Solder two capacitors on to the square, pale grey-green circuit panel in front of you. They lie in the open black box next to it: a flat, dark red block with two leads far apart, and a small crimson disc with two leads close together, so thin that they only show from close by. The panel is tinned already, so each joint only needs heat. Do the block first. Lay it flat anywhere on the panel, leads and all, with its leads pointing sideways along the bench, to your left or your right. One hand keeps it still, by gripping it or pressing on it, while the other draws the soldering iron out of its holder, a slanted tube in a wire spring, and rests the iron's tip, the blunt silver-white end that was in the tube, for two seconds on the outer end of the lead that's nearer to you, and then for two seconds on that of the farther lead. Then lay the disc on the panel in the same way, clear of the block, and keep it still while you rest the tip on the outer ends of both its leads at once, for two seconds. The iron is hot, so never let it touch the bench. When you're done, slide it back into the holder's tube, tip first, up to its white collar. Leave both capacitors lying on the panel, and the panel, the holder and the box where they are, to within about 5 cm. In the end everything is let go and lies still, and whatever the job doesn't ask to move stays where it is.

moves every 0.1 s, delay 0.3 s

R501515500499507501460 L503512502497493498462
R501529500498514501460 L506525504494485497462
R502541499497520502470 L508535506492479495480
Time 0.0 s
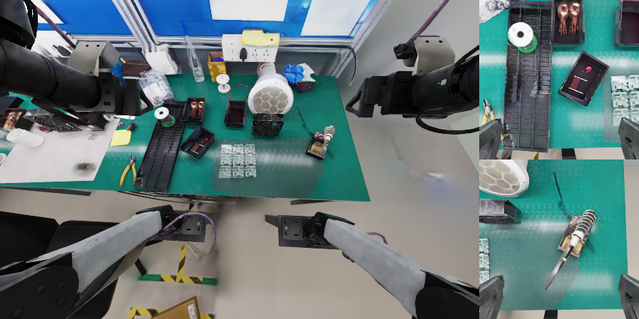C570 R569564309503588547600499495090 L429567310503590544600499494090

R503539500498523501491 L506537509491474495500
R506535503500526500495 L504535511492471495500
R506534504501527500500 L504535511492470495500
R506536504501528500500 L504536510493470495500
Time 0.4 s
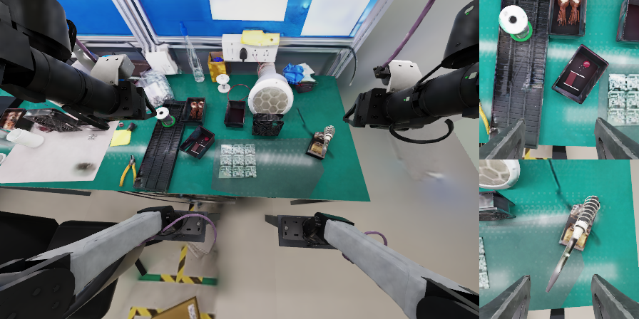C570 R568575308505591540599501485045 L432575310502593537600496504053

R507536503501528500500 L504536509493470495500
R507536503501528499500 L505536509492470495500
R507538504500528499500 L506536509492470495500
R506526504500521499500 L506537508492471495500
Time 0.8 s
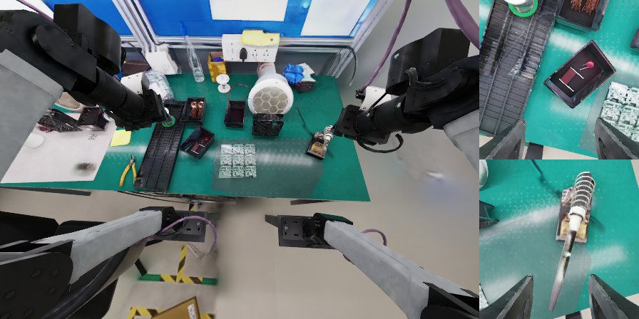C570 R569589307513593534593500463043 L435586312498596527595493529053

R506513504501514499500 L506538506491471496500
R505501503503508498500 L506538506491471496500
R504499501502505498500 L507538506491471496500
R503500498500503498500 L507536504491472496500
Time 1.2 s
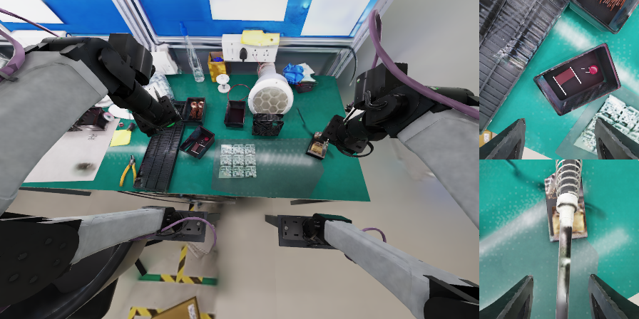C570 R570601308520594528582500442043 L439599315498599516582493556053

R502500497 L507531503492475496500
R501500497 L507526501493479496500
R501500497 L505518498494485497500
R500500498 L505515497494488498500
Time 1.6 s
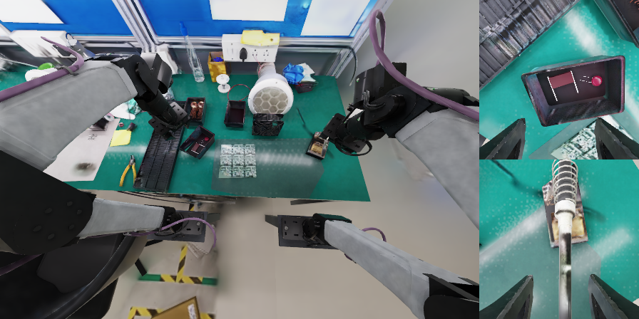C570 R571600309521593529580501439043 L441611319498600508565495576053

R500500498 L504514496494490498500
R500500498 L504514496494490498500
R500500498 L504513496494491498500
L504512495494492498500
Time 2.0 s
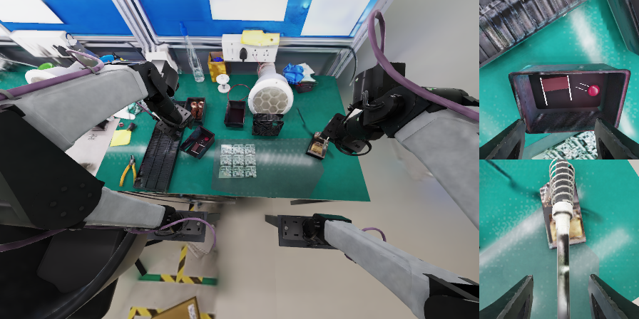C570 R571600309523593529579500439043 L442615320500600505556496583053

L504512495494492498500
L504512495494492498500
L503510495495494499500
L502507495495495499500
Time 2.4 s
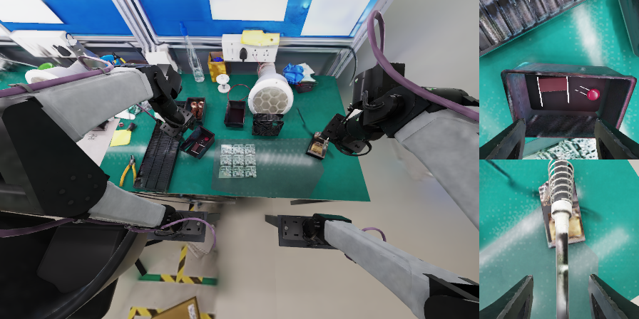C570 R571600308523593528579499439043 L443618321502600502549497587053

L502505494496497500500
L501504493496498500500
L501503493496498500500
L501503493496499500500
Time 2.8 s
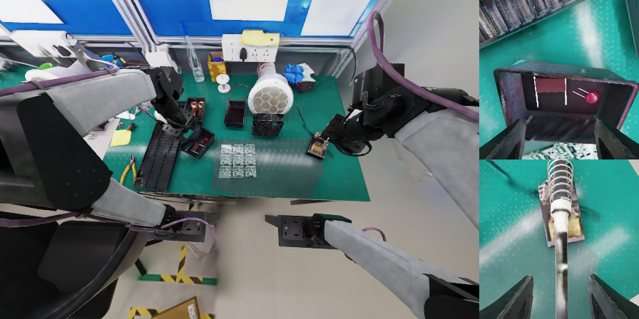C570 R571600308523593528579499439043 L444620321503600501545498589053

L501503492495499500500
L501503493496500500500
L500501495
L500499497
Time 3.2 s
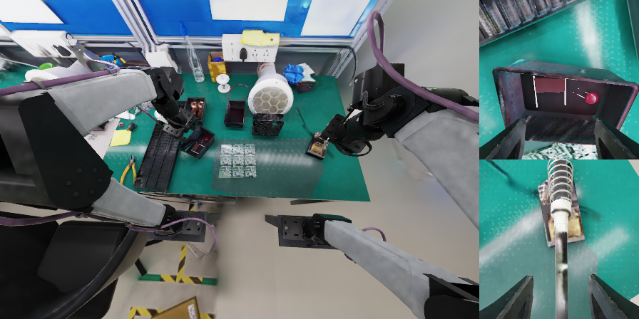C570 R571600308523593528579499439043 L444621321503600500544498590053

hold
hold
hold
hold
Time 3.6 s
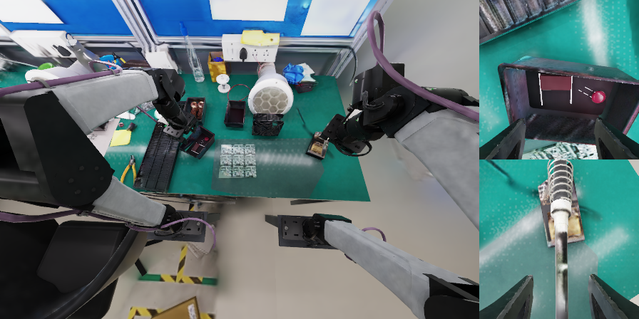C570 R571600308523593528579499439043 L444621320503600498544501590053

hold
R502509503 L500507499
R505518505 L501515498
R506524507 L501526498
R507527509 L501532500
R505524512 L501534504
R504521512 L501532506
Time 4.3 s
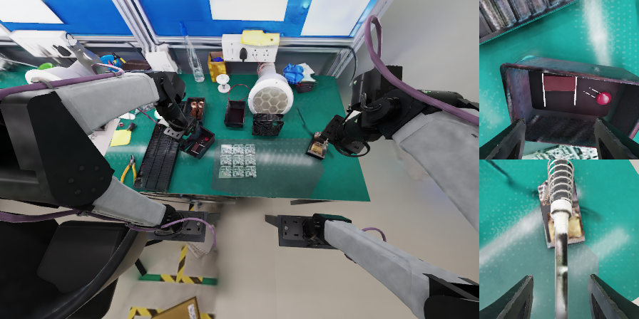C570 R572602308523593528579499439042 L444623318503600496544502590053

R503518510 L501527508503500500500
R502514508 L501519508504500500500
R502515507 L501514507503500500500
R502516506 L501511505
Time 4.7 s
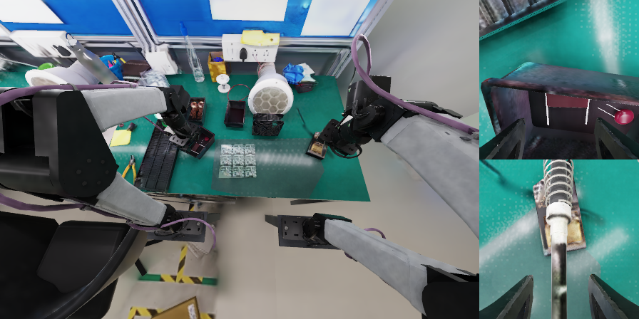C570 R573609310523593528579499439042 L444634317503600495544503590053

R503518505 L501510504
R502518505 L500510502
R501513504 L500508501
R501510503 L500509501
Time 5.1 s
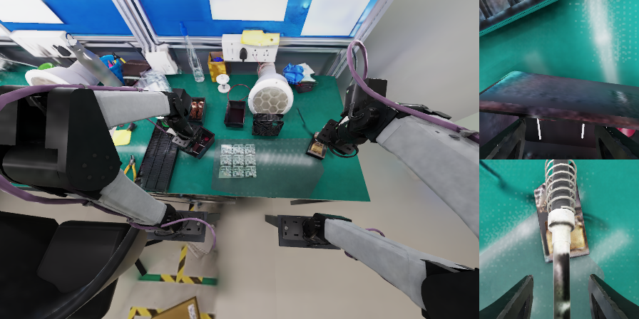C570 R574611312523593529579499439042 L444636318503600497544502590053

R500508502 L500511500
R500508501 L500512500
R500509500 L500510500
R500509500 L500507501
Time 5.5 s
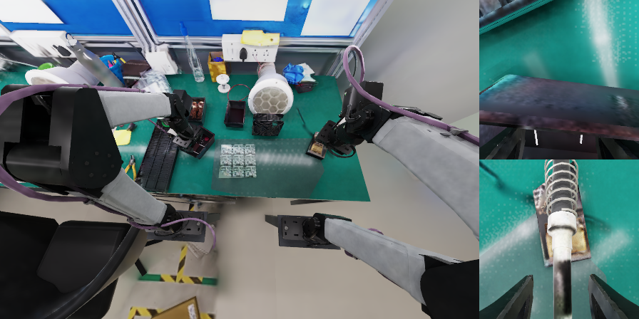C570 R574613312523593529579499439042 L445638318503600497544501590053

R500507500 L500505501
R500504500 L500504500
L500504500
L500502500
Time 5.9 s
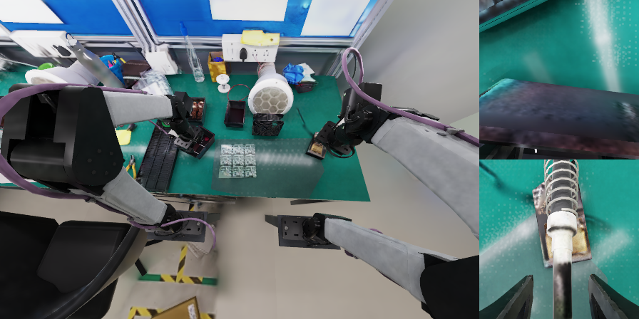C570 R574614312523593528579499439042 L445640318503600497544501590053

hold
hold
hold
hold
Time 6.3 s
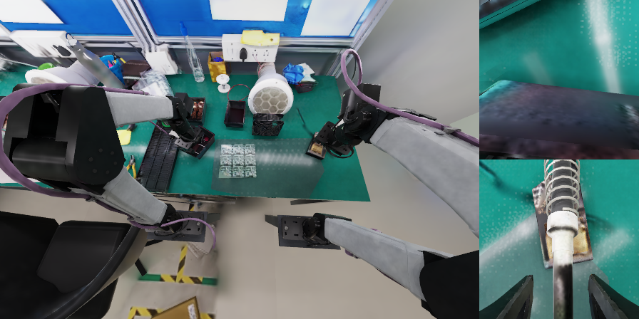C570 R574615313522593528579500439042 L445640318503600497544501590053

R500500500500501500460 L499500500500500500460
R500500500500501500460 L499500500500500500460
R500500500500501500479 L499500500500500500460
R499500500500501500487 L499500500500500500460
R499500500500501500487 L499500500500500500460
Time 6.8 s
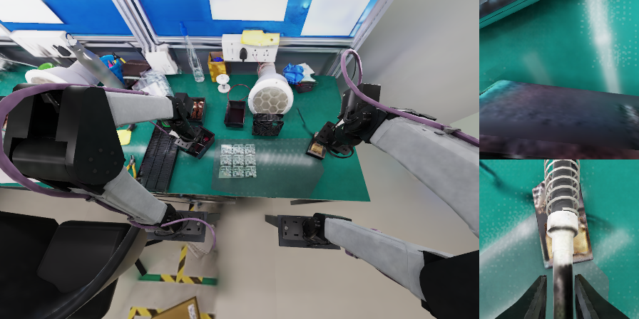C570 R574615313522593528579499439018 L445640318503600497544501590043

R499500500500501500487
hold
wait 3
L500480500
L500459500
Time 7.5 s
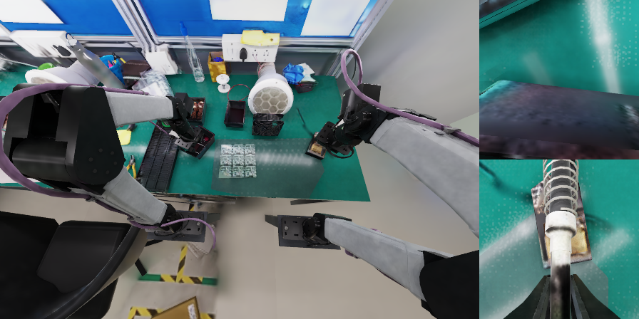C570 R575615313522593528579499439014 L445640318503600497544501590043

L503443498
L507432499502499500490
L519449489502496500490
L531471477499493500490
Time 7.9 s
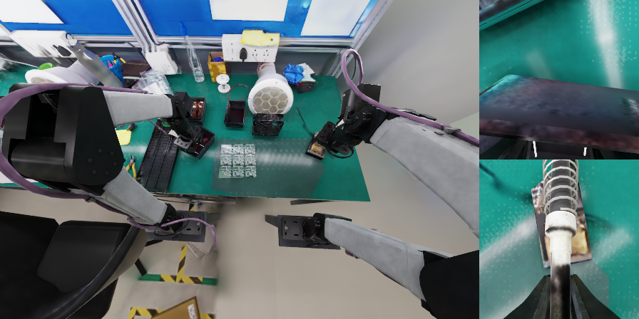C570 R575615313522593528579500438014 L445637318503600495544503590043

L534488472497491500490
L534495472498489501490
L534495474499487500490
L533493477501487500490
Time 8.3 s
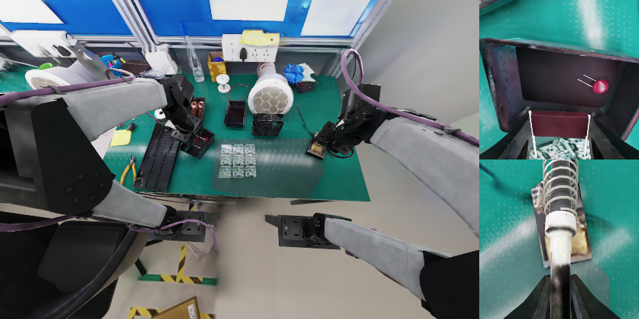C570 R575615313522593528578500438014 L453624315503600498543500590043

L535492479502486500490
L535493480502485500490
L534494481502486500490
L533499481503486499490
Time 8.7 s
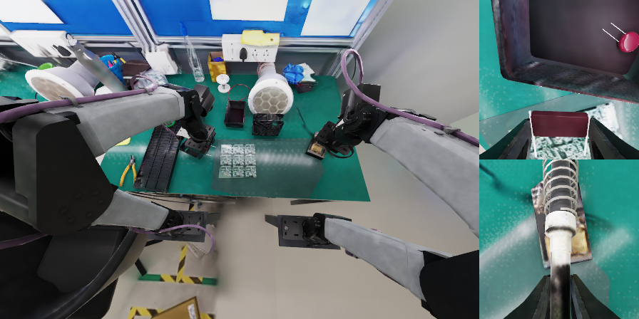C570 R575615313522593528578500438014 L463625308502600496536503593043

L530502483503486499490
L526503487503487499490
L517506495503490499490
L509511499503492499490
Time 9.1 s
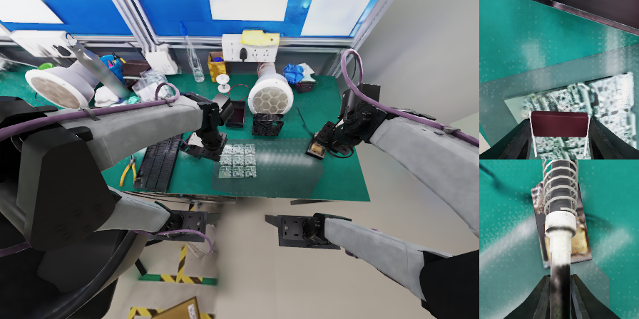C570 R575615313523593528578500438014 L474626301501600496528504596043

L503514500501495499490
L502514500501497500490
L503511502
L504509502
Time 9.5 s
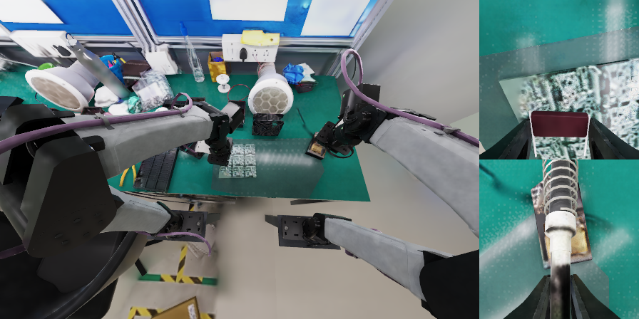C570 R575615313523593528578500438014 L479629299502600498520502598043

L503508501
L503508500
L502508500
L502506500
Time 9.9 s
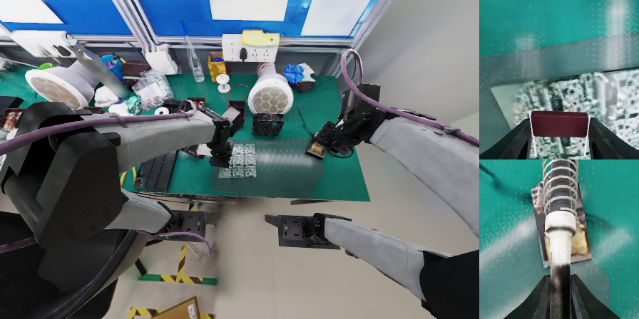C570 R575615313523593528578500438014 L480634299502600498518502598043

L502503500
hold
hold
hold
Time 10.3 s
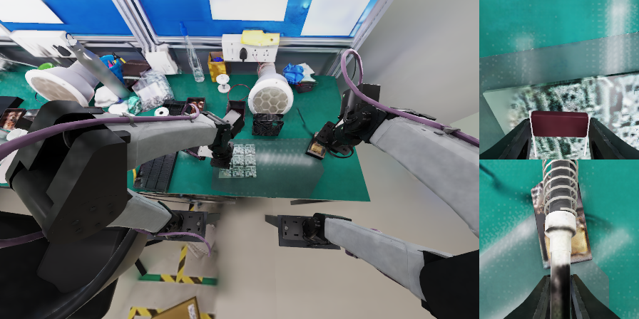C570 R575615313523593528578500438014 L480636299503600498518501598043

hold
hold
hold
hold
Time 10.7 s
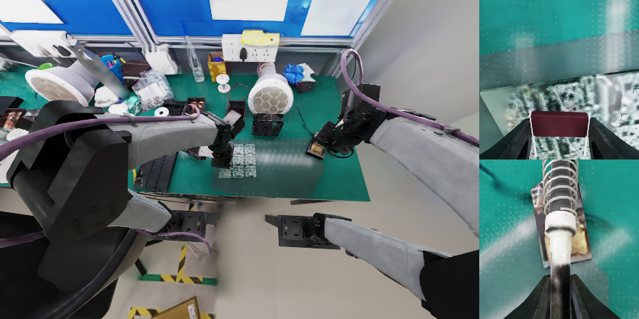C570 R575615313523593528578500438014 L480636299503600499518501598043

hold
L499504500
L499508500
L499510500
L500510500
L501506502
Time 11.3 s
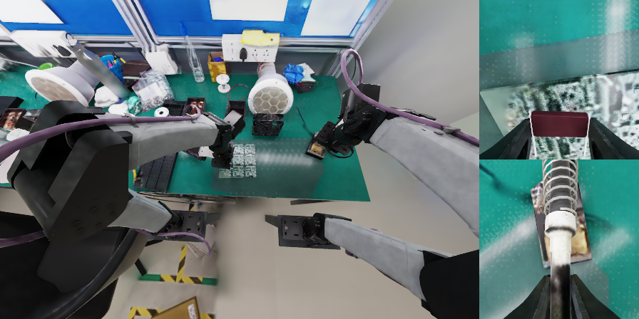C570 R575615313523593528578500438014 L480637299502600499518501598043

L502503503
L501503503
L501505502
R497496496499500501490 L501504501
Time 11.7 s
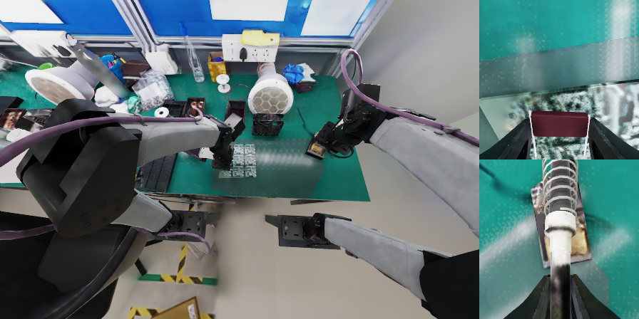C570 R575615313523593528578500438014 L480639298501600498518502598043

R494491492497500503490 L501503501
R488485485497500503490 L501501502
R482481479498500502490 L501501502
R478478474
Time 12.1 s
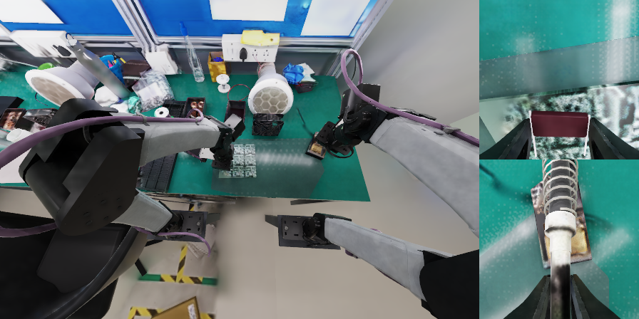C570 R575614312523594527578499438014 L480640298502600498518502598043

R477476472
R477478472501501503490
R478479473
R477486478501494502490
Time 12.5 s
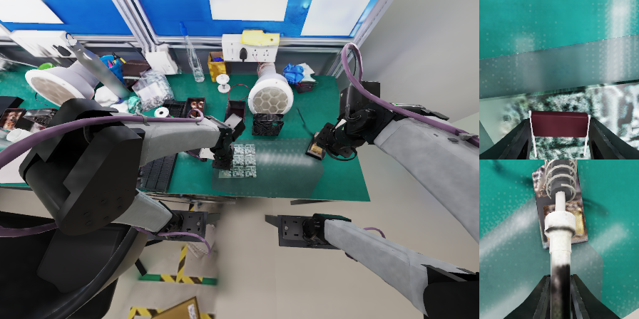C570 R570610307522594524580497439014 L480640299502600499518501598043

R476491484502488502490
R475497489502482502490
R474504491501477502490
R472508491500473502490
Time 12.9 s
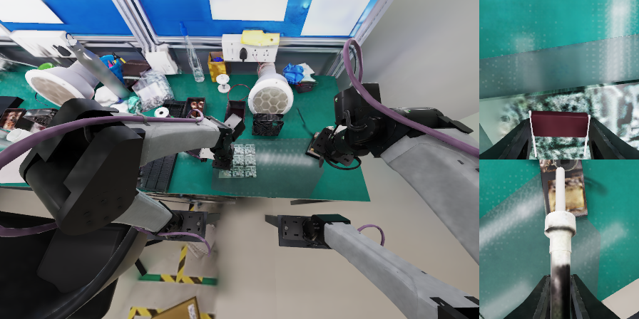C570 R563604299521595525582497443014 L480640299502600499518501598043

R470508493500471503490
R468506495502470504490
R467505497503469505490
R466505498503469505490
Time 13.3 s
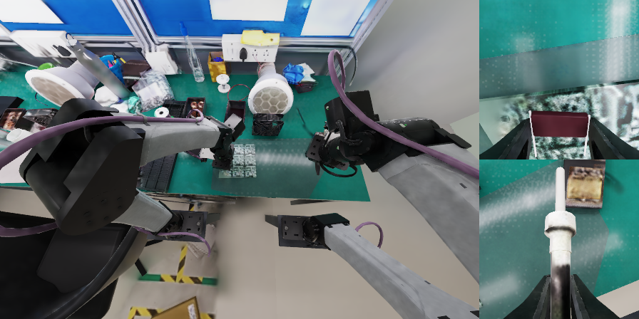C570 R557605295517595528592495461014 L480640299502600499518501598043

R466505499503469505490
R465505499503469505490
R465505498503469506490
R465504497503468506490
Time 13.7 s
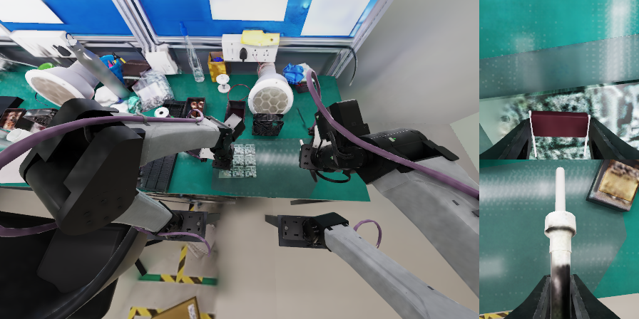C570 R548607292507595529600495492014 L480640299502600499518501598043

R464504497503468506490
R464504497503468506490
R463504497503468506490
R464504496502469506490
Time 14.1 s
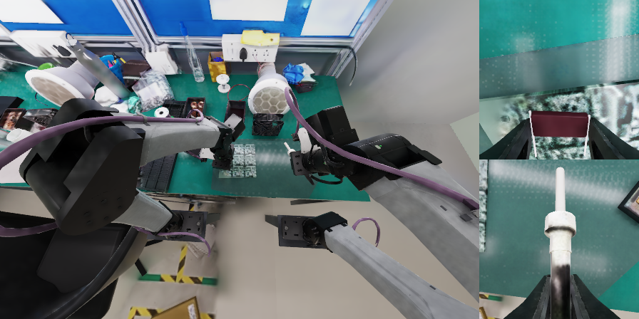C570 R541609291500596529598495517014 L480640299502600499518501598043

R463505496502468506490
R464506495501468507490
R463506494501468507490
R463506493501468507490
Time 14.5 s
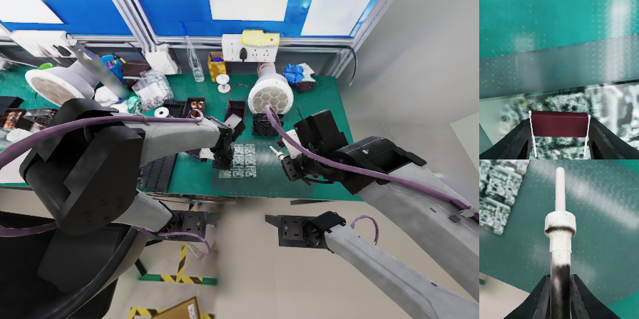C570 R533610289491596528589495545014 L480640299502600499518501598043

R462505493501468507490
R463505493501468507490
R463504493500468507490
R463503494501470508490
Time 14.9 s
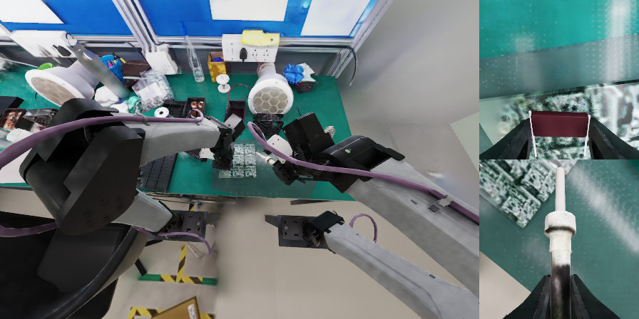C570 R526613287484596523573496568014 L480640299502600499518501598043

R464502495501473508490
R469498498502479509490
R473498501502485509490
R476498503502490510490
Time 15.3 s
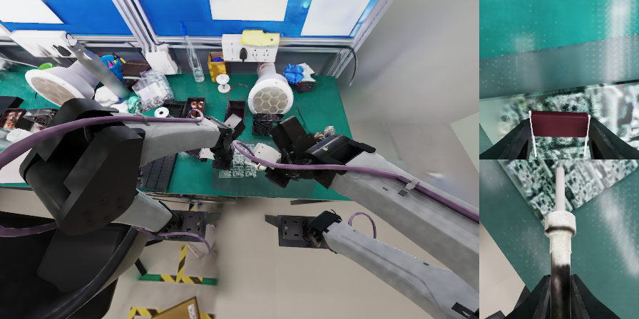C570 R519617283480597514551498586014 L480640299502600499518501598043

R477499503502493510490
R479500503502495509490
R480502501501495509490
R482504500500496508490
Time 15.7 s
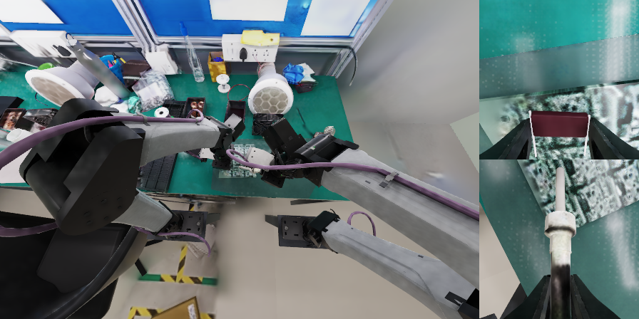C570 R515619283477597512540498592014 L480640299502600499518501598043

R483505499500496507490
R485504497499496507490
R487502496499497507490
R489501496499497507490
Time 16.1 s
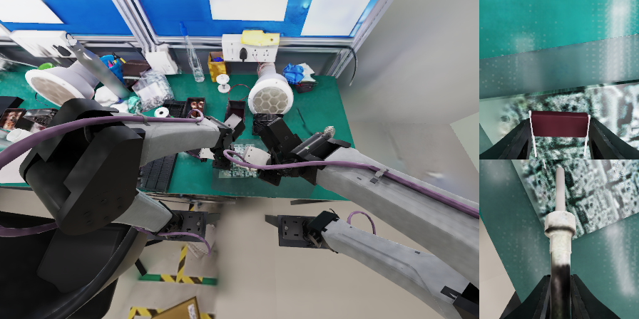C570 R512620285476596513538497592014 L480640299502600499518501598043

R490500495499497507490
R490500494498497507490
R490500494498497507490
R491499496499498506490
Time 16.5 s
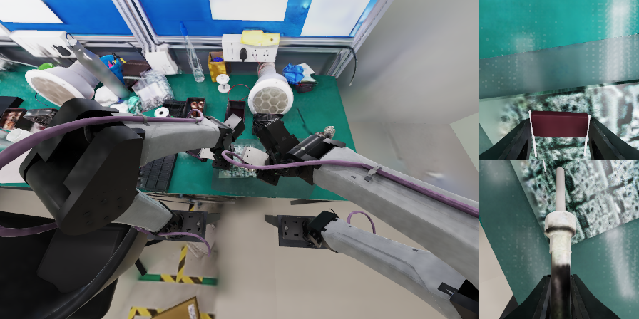C570 R512620285475596513538497593014 L480640299502600499518501598043

R493498497500498505490
R495497499500499503490
R497497499
R498497500
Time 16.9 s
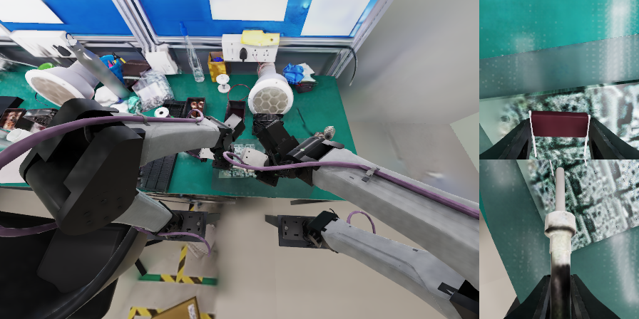C570 R510621284472595511536500593014 L480640299502600499518501598043

R499498501
R500498501
R500498501
R500499501
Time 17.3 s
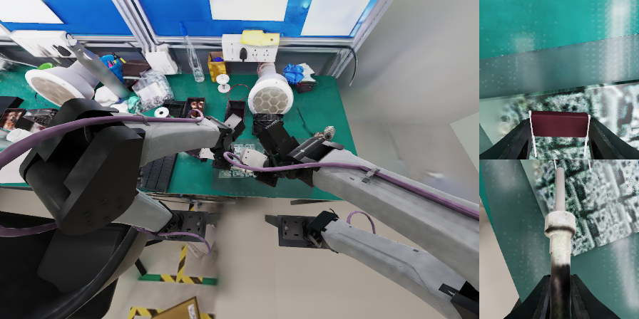C570 R509621283469595511535501594014 L480640299502600499518501598043

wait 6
R501501501 L500501500
R502503500
R502505499
R502507499
R502508499
R503510498
R504511497
R504511497
R503510497
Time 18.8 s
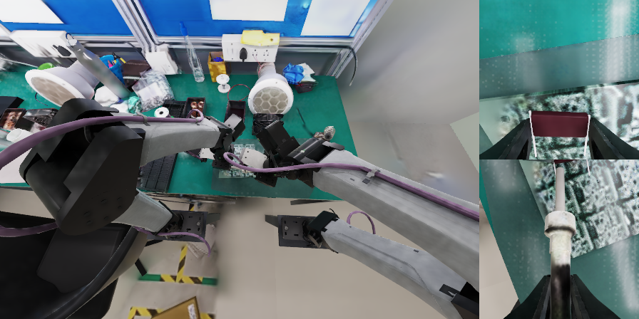C570 R509621284469594512535500594014 L480640299502600499518501598043

R503508498
R503508498
R503508497
R504510497
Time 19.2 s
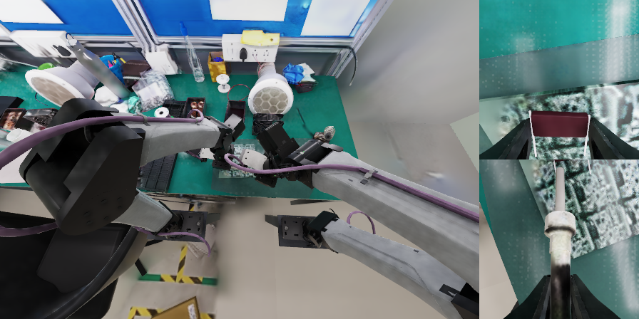C570 R509622284468594512535500594014 L480640299502600499518501598043

R503511497
R502509499
R501506500
R501504500
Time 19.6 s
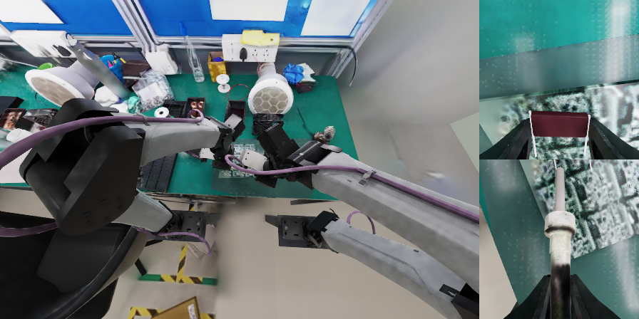C570 R509623283469594511535500594014 L480640299502600499518501598043

R502504499
R502504499
R502504499
R502503499
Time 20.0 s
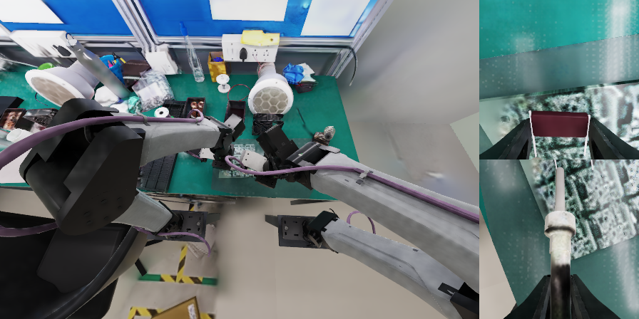C570 R509624283469594512535500594014 L480640299502600499518501598043

R502502500
R501501500
hold
hold
hold
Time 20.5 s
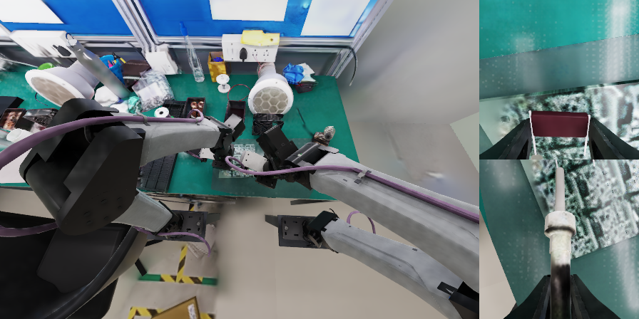C570 R509624283469594511535500594014 L480640299502600499518501598043

hold
hold
hold
hold
hold
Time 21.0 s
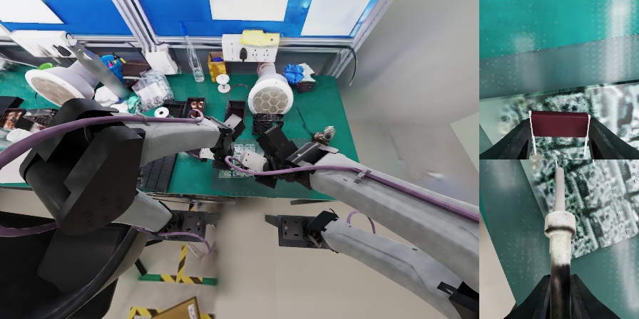C570 R509624283469595511535500594014 L480640299502600499518501598043

hold
hold
hold
hold
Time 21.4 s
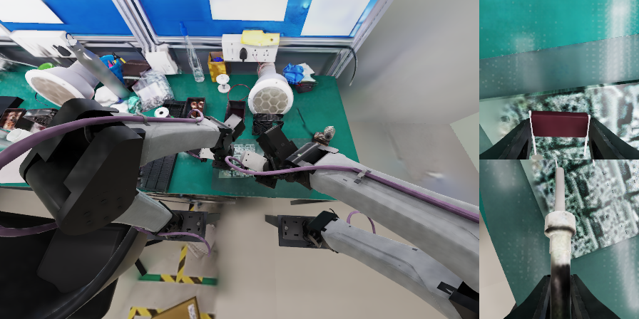C570 R509624283469595511535500594014 L480640299502600499518501598043

hold
hold
hold
hold
